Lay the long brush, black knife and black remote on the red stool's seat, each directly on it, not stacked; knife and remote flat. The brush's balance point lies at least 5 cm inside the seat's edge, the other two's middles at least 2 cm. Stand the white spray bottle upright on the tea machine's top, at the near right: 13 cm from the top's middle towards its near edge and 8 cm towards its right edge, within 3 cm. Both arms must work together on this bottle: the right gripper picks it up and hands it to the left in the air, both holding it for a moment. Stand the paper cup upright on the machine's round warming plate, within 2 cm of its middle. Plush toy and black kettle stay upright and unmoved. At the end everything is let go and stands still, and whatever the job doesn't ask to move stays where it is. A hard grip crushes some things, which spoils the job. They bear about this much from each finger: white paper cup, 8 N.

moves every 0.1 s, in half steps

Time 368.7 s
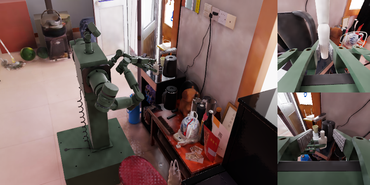C534 R523726714558533574579499439059e493736589 L534760726590534474472500404020e404771712

L497518512
L497518514
L498518514
L499518513
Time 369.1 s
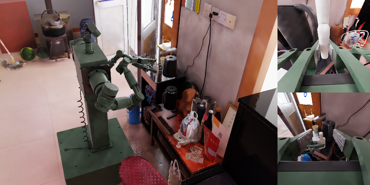C534 R523726714558533574579499438059e493736589 L533764729590534474472500404020e402772714

L497518514
L497518514
L497520514
L497520514
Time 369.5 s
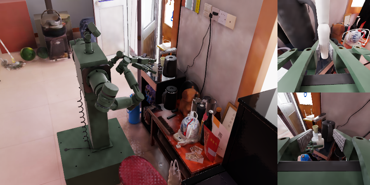C534 R523726714558533574579499438059e493736589 L533768733590534474472500404020e400773716

L498520510
L498520506
L498516504
L499512502
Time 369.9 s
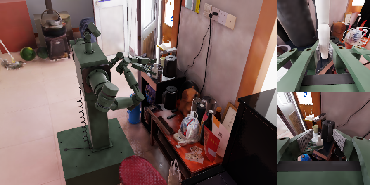C534 R523726714558533574579499438059e493736589 L532772734590534474472500404020e398774717

L500508500
L500504500
L500502500500500500540
L500500500500500500540
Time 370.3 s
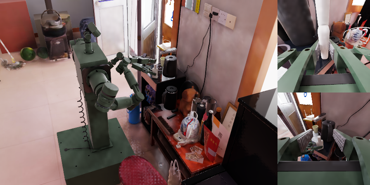C534 R523726714558533574579499438059e493736589 L532772734590534474472500404033e398774717

L498500499500500500540
L500500500500500500540
L480488507500500500527
L459474511500500500516
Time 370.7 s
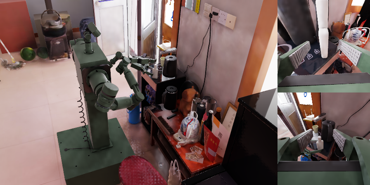C534 R523726714558533574579499438059e493736589 L529770735590534474472500404082e397774718

L445460523
L438450535
L455458538
L472466536
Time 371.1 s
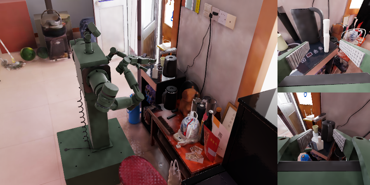C534 R523726714558533574579499438059e493736589 L518761742590535474472500404084e394775723

L485482522
L498496506
hold
hold
L509502510e503498503
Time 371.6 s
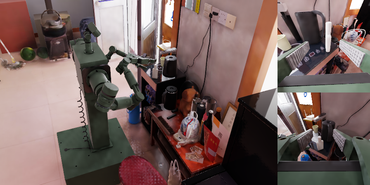C534 R523726714558533574579499438059e493736589 L517760744590534474472500404084e395775726

L531510541500494500500e518494514
L556518579503486499500e532488522
L570522608502482501500e548480530
L575522630502480501500e559472537
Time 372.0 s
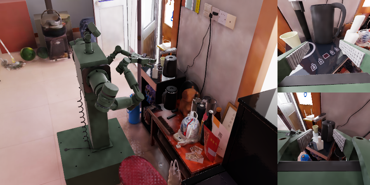C534 R523726714558533574579499438059e493736589 L530765763592535484483501401084e403771731

L574520638503478499500e558468539
L564518630498478499500e554466537
L551514614498482499500e549466533
L536508586498486499500e538472524
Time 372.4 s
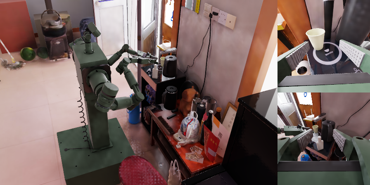C534 R523726714558533574579499438059e493736589 L543769790594534499498500400084e413765738

L521502549498492499500e523482513
L508500516e509494506
hold
hold
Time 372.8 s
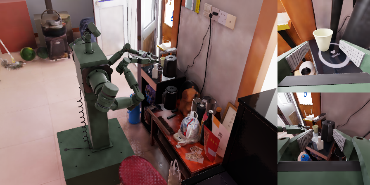C534 R523726714558533574579499438059e493736589 L545769795594534501501500400084e416763740

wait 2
L510504502
L519508501
L522508500
L523508501
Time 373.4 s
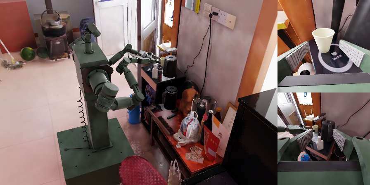C534 R523726714558533574579499438059e493736589 L548771795594534501501500400084e417762741

L523508501
L523508501
L523508501
L522508500
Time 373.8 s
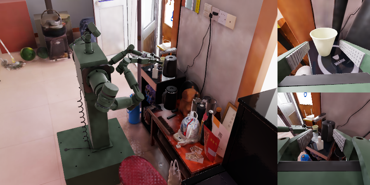C534 R523726714558533574579499438059e493736589 L554773795594534501501500400084e420759742

L513504501
L511504500500500500495
L515506500500500500495
L515504500500500500495
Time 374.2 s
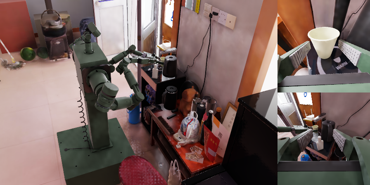C534 R523726714558533574579499438059e493736589 L557774795594534501501500400079e422758743

L511502500500500500495
L508502501500500500495
L506502500500500500495
L503500499502500501495
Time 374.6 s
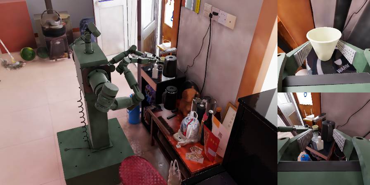C534 R523726714558533574579499438059e493736589 L559775795594534501501500400073e423757743

L500500500502500501495
L500500500500500500495
L500500500500500500495
hold
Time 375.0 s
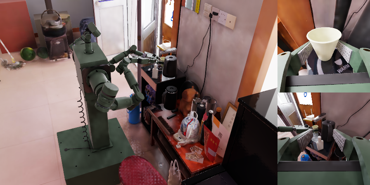C534 R523726714558533574579499438059e493736589 L559775795594535501501500400065e423757743

L500494500
L500488500
L500482500
L500478500
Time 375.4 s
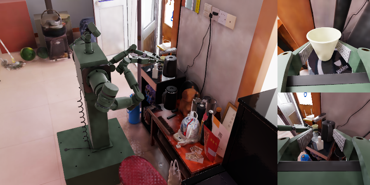C534 R523726714558533574579499438059e493736589 L559772795594535501501500400064e423757743

L500476500
L500474500
L500486500
hold
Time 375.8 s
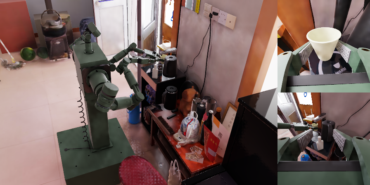C534 R523726714558533574579499438059e493736589 L559768795594534501501500400064e424756743

hold
hold
L495502491
L490504483
L488508482
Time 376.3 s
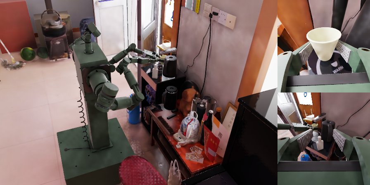C534 R523726714558533574579499438059e493736589 L557768793594534501501501400064e423757741

L488508482
L488506482
L488506482
L488508482
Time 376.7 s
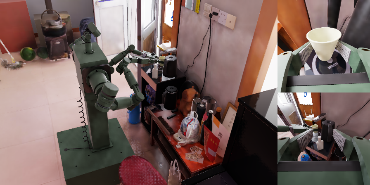C534 R523726714558533574579499438059e493736589 L555769790594534501501501400064e421760737

L489508480
L490510483
L491512485
L493516491
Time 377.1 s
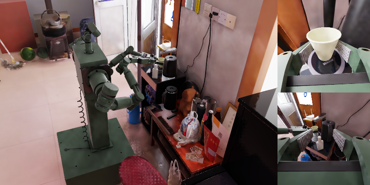C534 R523726714558533574579499438059e493736589 L553771786594534501501500400064e419762733

L496520494
L497516497
L498510499
L500504500500500500521
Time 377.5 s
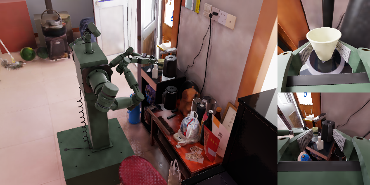C534 R523726714558533574579499438059e493736589 L552774785594534501501500400064e418763732

L500500500500500500521
L500500500500500500516
hold
L478486500
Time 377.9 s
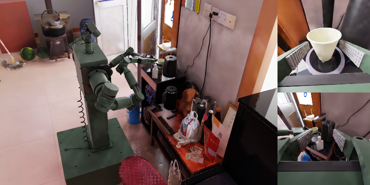C534 R523726714558533574579499438059e493736589 L551774785594534501501500400084e418763732

L460474499
L440464499
L426454500
L439462501
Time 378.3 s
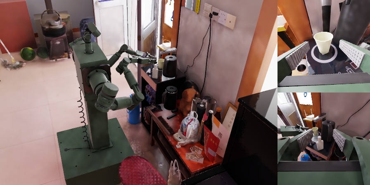C534 R523726714558533574579499438059e493736589 L538765785594535501501500400084e413766730

L452470500
L477484499
L497498501
hold
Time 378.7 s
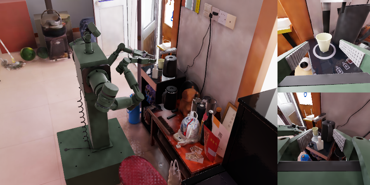C534 R523726714558533574579499438059e493736589 L534762785594534501501500400084e412767730

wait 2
R510506496501502507500e501502498
R539524483504512521500e502504496
R574552467507526537500e500508496
R596580450509536551500e499512493
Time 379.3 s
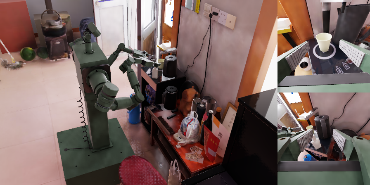C534 R535735709560543567567519428059e493737589 L534763785594534501501500400084e412767730

R602610434511546563500e497516490
R598642419513554574500e495518491
R577666406512560583500e494522489
R546684398510564586500e493520491
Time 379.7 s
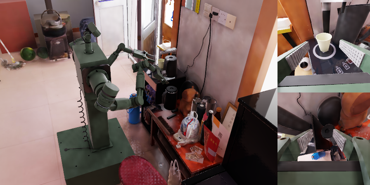C534 R554768690550572547508551414059e492741586 L534763785594534501501500400084e412767730

R508690400510568588500e492524488
R472686404506568587500e490522492
R440672413501562582500e489522491
R417650428499556577500e489520491
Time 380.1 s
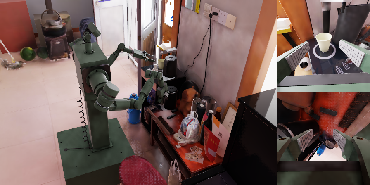C534 R545808669514594533435533431059e489746584 L534763785594534501501500400084e412767730

R407620443496550568500e490518492
R411590458495540556500e490516494
R430560471495528539500e493512497
R457532485497516523500e495508496
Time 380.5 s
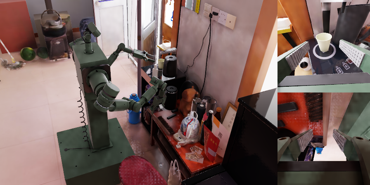C534 R528826661486595529412502452059e488749583 L534763785594534501501500400084e412767730

R485512494499506508500e498502499
hold
hold
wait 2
R498510504
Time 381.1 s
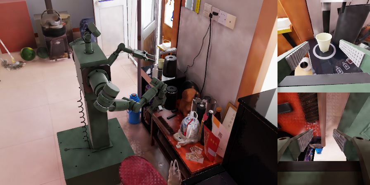C534 R527827661485594529411500454059e487749583 L534763785594534501501500400084e412767730

R498518506
R496520505
R496522505
R497522503
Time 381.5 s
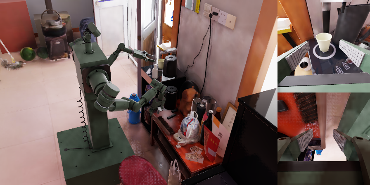C534 R526831662485594529411500454059e487749583 L534763785594534501501500400084e412767730

R498522504
R498522506
R496520505
R497514503500500500460
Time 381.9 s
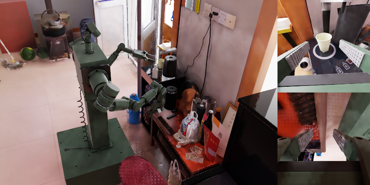C534 R526836663485594529411500454053e487748584 L534763785594534501501500400084e412767730

R499510502500500500460e509498495
R499506502500498500460e509498493
R503502497500500500473
R501500498500500500475
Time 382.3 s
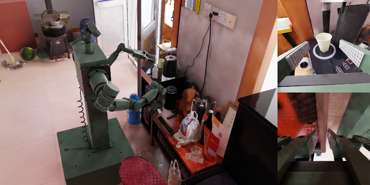C534 R526837663485594530411500453026e488748583 L534763785594534501501500400084e412767730

R500500500500500500476
R500470500500500500476
R500438500
R491424485
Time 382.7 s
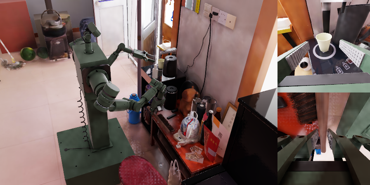C534 R525828662484594529412500453026e487750582 L534763785594534501501500400084e412767730

R479416468
R463428448
R453438436
R448444431
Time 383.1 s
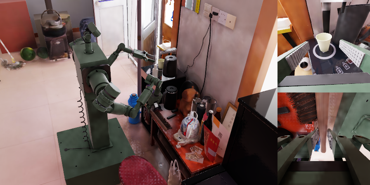C534 R516812650484594529412500453026e481758576 L534763785594534501501500400084e412767730

R450442432
R450440432e477528471
R450440432e482522475
R452442431
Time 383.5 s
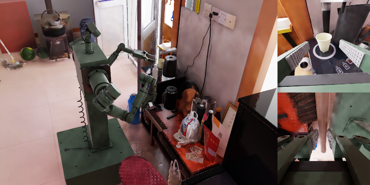C534 R506800636484594529412500453026e476763571 L534763785594534501501500400084e412767730

R450440432
R459450447
R469462459
R485480479
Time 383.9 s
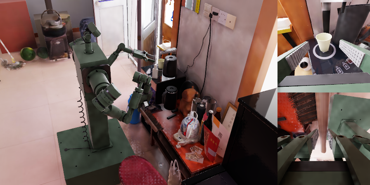C534 R497789623485594529412500453026e472765572 L534763785594534501501500400084e412767730

R497496497
hold
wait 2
R501504498e499502497
R500514489503498503490e491508490
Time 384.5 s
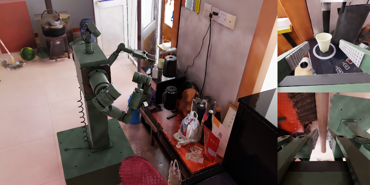C534 R496789622484594530412500453026e471766571 L534763785594534501501500400084e412767730

R499530476506498507490e481518477
R500544463508498507490e470526466
R499556450508498507490e461530458
R497566434508500507490e452532448
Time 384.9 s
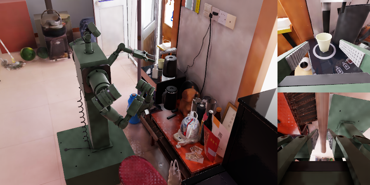C534 R496800613478591535413498451026e464771563 L534763785594534501501500400084e412767730

R494576418509502506490e442532442
R493582400507502503490e435528437
R485584382e430524433
R480584369501504498490e427518429
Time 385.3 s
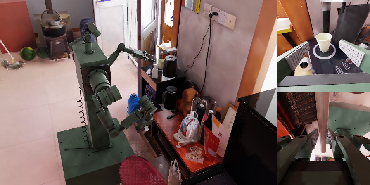C534 R494818589478589540413500451026e450776549 L534763785594534501501500400084e412767730

R474580356498504495490e423510430
R466570344493502495490e428502432
R461560340490500494490e431496435
R459550341486498492490e435490441
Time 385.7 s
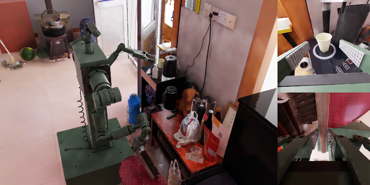C534 R487832555483592535413502451026e434777535 L534763785594534501501500400084e412767730

R459536352485496494490e442488446
R459524367484496496490e452486453
R463514388486496497490e459486464
R473506418491496496490e470488473
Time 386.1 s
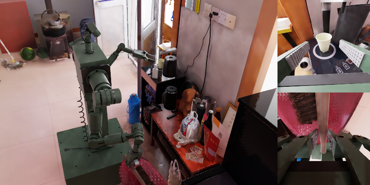C534 R479837528486596525415501448026e424774526 L534763785594534501501500400084e412767730

R485502453494498498490e482492486
R494500483e493498495
hold
hold
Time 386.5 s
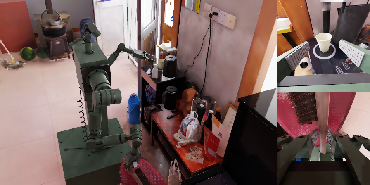C534 R478837524486596523415500448026e422773524 L534763785594534501501500400084e412767730

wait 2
R500510500
R500520500
R500522500
R500522500
